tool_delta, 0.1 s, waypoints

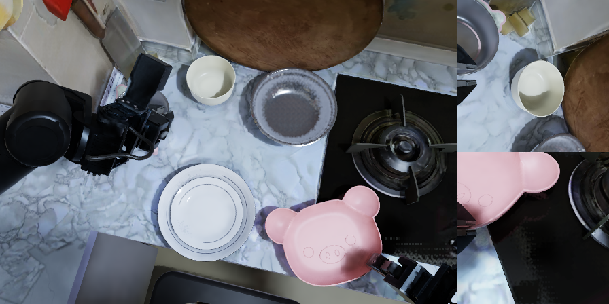R 286 740 19, -25 90 36, 73 42 -54, 5. L -130 667 296, 23 81 55, 86 9 -50, 12. Camera 782, 0 95 31, 100 0 0

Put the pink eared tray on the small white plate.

R499501500500500500495 L499500500500501500499
